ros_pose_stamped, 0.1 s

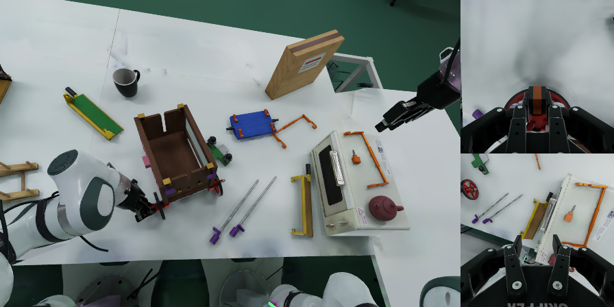R 473 -510 421, -9 14 -99, 28 -95 -16, 51. L 322 121 55, -9 -43 -90, 88 39 -27, 23. Camera 150 11 868, 43 -18 -89, -2 -98 19
right_pose: {position: {x: 0.4732, y: -0.5102, z: 0.4214}, orientation: {x: -0.986, y: -0.145, z: 0.035, w: 0.077}}
right_gripper: {position: 0.0512}
left_pose: {position: {x: 0.3216, y: 0.1208, z: 0.0546}, orientation: {x: 0.510, y: 0.830, z: -0.212, w: 0.075}}
left_gripper: {position: 0.0228}

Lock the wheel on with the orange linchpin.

right_pose: {position: {x: 0.4672, y: -0.5479, z: 0.3984}, orientation: {x: -0.994, y: -0.089, z: 0.012, w: 0.062}}
right_gripper: {position: 0.0518}
left_pose: {position: {x: 0.3216, y: 0.1206, z: 0.0547}, orientation: {x: 0.509, y: 0.831, z: -0.212, w: 0.076}}
left_gripper: {position: 0.0004}
